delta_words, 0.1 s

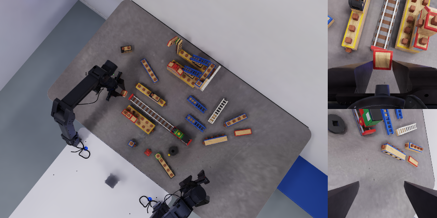R 154 1343 -150, 34 76 55, 69 -60 40, 76. L -238 1425 281, 41 87 -25, -39 -8 -92, 31. Camera 1526, -1 99 13, 100 1 0

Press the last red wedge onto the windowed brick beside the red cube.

R right 0 L right 1 up 18 near 35 tipaway 1 cw 5 tipright 1 close 31
